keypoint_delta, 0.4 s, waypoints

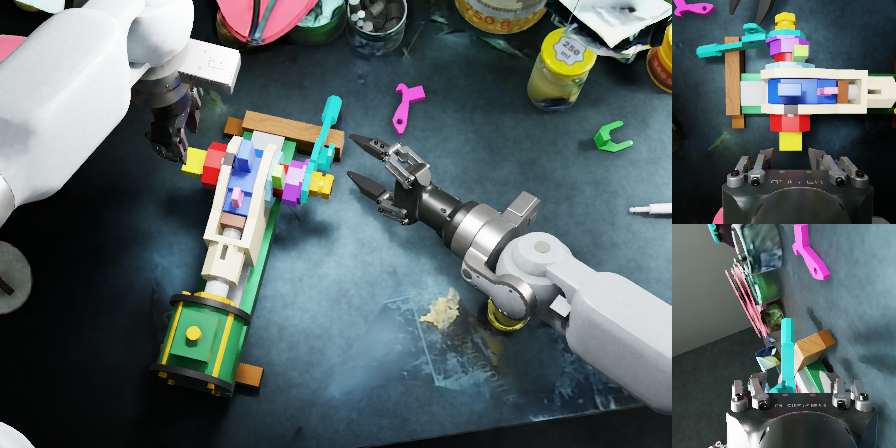R 25 1194 480, -74 27 62, -4 90 -44, 64. L -182 1101 458, 2 100 -2, -23 -2 -97, 43. Camera 1278, 0 95 31, 100 0 0

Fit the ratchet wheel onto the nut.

R533475479481558479558568481 L501500501500500501497501492
